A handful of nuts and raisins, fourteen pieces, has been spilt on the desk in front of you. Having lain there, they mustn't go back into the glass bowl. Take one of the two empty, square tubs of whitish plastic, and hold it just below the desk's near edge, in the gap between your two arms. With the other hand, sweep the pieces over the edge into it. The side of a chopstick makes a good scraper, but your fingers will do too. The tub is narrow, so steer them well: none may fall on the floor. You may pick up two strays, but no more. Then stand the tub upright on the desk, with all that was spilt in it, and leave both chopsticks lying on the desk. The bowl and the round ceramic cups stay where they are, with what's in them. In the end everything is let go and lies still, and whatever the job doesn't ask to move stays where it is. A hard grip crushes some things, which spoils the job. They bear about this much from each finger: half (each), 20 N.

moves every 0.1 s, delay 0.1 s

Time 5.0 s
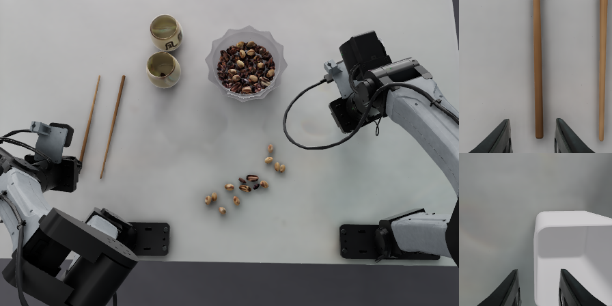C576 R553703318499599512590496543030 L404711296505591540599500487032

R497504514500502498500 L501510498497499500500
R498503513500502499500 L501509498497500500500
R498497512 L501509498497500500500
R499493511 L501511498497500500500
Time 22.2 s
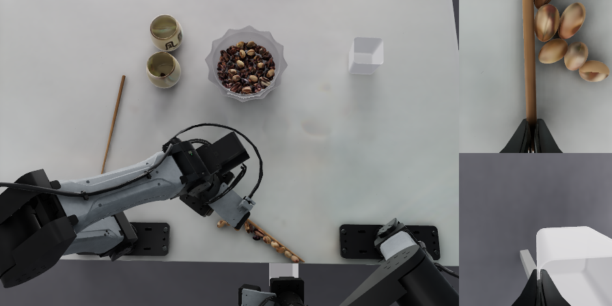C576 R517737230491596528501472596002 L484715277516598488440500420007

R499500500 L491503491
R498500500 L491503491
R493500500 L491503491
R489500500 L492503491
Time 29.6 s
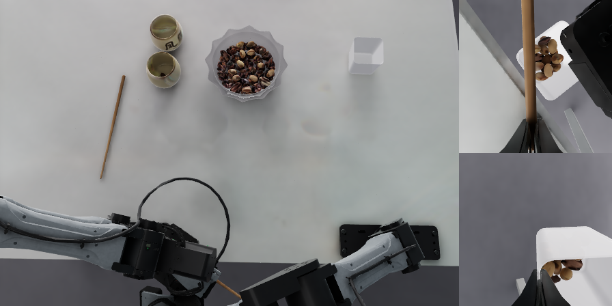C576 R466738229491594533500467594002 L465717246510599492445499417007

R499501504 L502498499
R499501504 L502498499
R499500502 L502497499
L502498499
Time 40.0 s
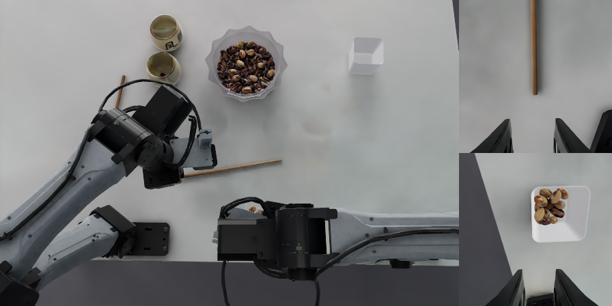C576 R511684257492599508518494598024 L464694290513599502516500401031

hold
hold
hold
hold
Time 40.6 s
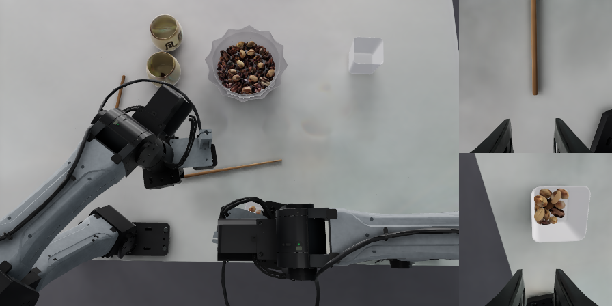C576 R511684257492599508518494598024 L464694290513599502516500401031

done
